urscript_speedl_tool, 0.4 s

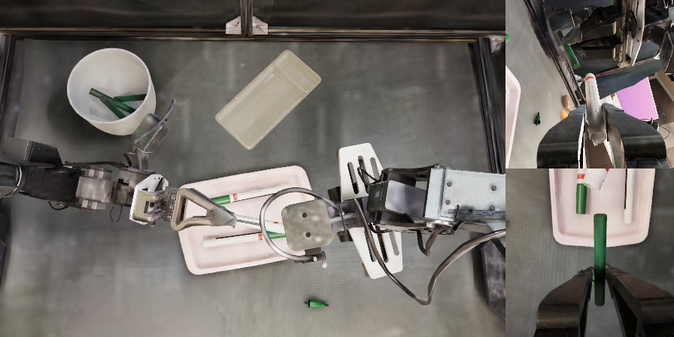R 119 581 85, -24 97 7, -21 -12 97, 8. L -26 565 75, 98 -4 -18, -8 -97 -23, 13. Camera 703, 1 97 25, 100 -1 0

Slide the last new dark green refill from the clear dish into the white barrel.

speedl(in_tool([0.006, -0.069, -0.029, 0.03, 0.06, 0.08]), a=5) # right
rq_move(255) # right
speedl(in_tool([-0.005, -0.003, 0.006, 0.00, 0.02, 0.01]), a=5) # left
rq_move(255) # left
